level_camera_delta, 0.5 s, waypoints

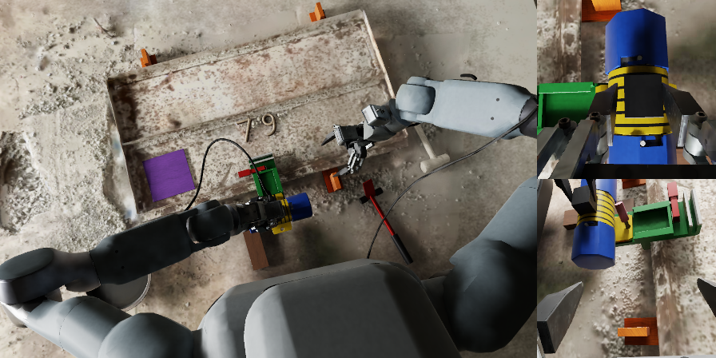R 161 1100 231, -58 76 -30, -27 17 95, 95. L 32 1153 100, 53 83 17, 26 3 -97, 36. Camera 1331, 0 99 16, 100 0 0

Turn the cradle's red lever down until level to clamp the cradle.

R499501500500500499501 L488506516500499501499
